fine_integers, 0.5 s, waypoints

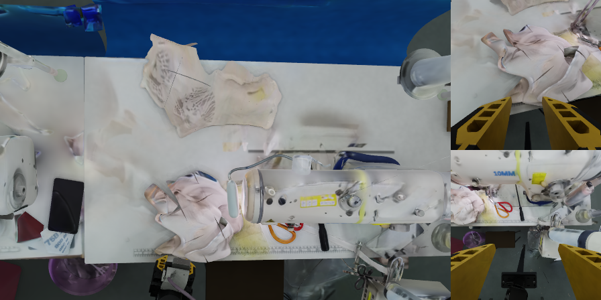R 274 -278 304, 48 0 -88, 0 -100 0, 94. L 350 162 82, 65 -13 -75, -20 -98 0, 45. Camera 677 148 1107, -4 -11 -99, 1 -99 11
27436,-27761,30410,30397,-45,7821,9399,35020,16233,8154,28574,-2843,10812,4475

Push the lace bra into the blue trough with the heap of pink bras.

27437,-27757,30429,30394,-48,7835,9400,31435,13004,7381,29652,362,10748,4458
